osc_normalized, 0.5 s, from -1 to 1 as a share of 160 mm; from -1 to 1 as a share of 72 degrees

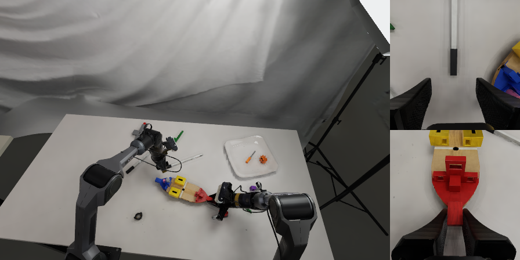R 277 -103 28, 20 74 -64, 97 -26 0, 18. L 416 139 60, 5 -9 -99, -87 -49 0, 58. Camera -70 -37 919, 64 3 -77, 9 -100 3

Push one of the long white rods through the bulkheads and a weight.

[0.000, 0.000, 0.000, 0.000, 0.000, 0.000, 0.92, 0.000, 0.000, 0.003, 0.000, 0.000, 0.000, -0.17]
